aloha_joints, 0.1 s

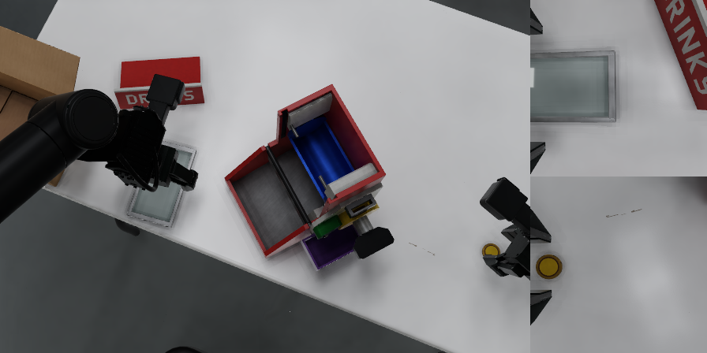R joints -65 -32 94 -60 -27 30 42, 512 -220 53, 5 21 -98, 97 -24 0, 48. L joints -33 47 -46 -71 107 59 46, 385 342 43, 3 -1 -100, 17 -99 1, 97. Camera 217 66 1075, 23 11 -97, 42 -91 0
[-0.578, 0.829, -0.803, -1.233, 1.860, 1.032, 0.800, 0.91, -1.126, -0.567, 1.638, -1.053, -0.466, 0.516, 0.740, 0.45]

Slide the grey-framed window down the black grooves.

[-0.613, 0.805, -0.823, -1.185, 1.843, 1.067, 0.797, 0.92, -1.126, -0.567, 1.638, -1.053, -0.466, 0.516, 0.740, 0.44]
